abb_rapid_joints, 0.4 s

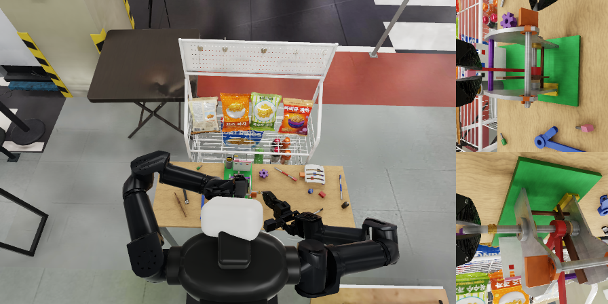R joints 136 -105 -78 -129 10 30 -25, 389 -172 76, 78 46 -43, 49 -2 87, 11. L joints -91 23 -104 -126 -41 17 -88, 400 -32 209, 52 -1 -86, 4 100 1, 12. Camera -112 20 1347, 50 -1 -86, 0 -100 1
T_ROB_R: MoveAbsJ [135.6,-104.9,-77.7,-128.9,9.6,29.7,-25.1], vmax, fine, tool0;
T_ROB_R: g_MoveTo 11.0;
T_ROB_L: MoveAbsJ [-91.1,23.3,-104.3,-125.7,-41.1,16.8,-87.8], vmax, fine, tool0;
T_ROB_L: g_MoveTo 12.4;

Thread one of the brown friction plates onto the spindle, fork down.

T_ROB_R: MoveAbsJ [135.6,-106.2,-77.7,-129.5,9.6,31.3,-24.9], vmax, fine, tool0;
T_ROB_R: g_MoveTo 0.0;
T_ROB_L: MoveAbsJ [-94.5,22.9,-106.2,-126.4,-38.3,18.4,-86.4], vmax, fine, tool0;
T_ROB_L: g_MoveTo 13.1;
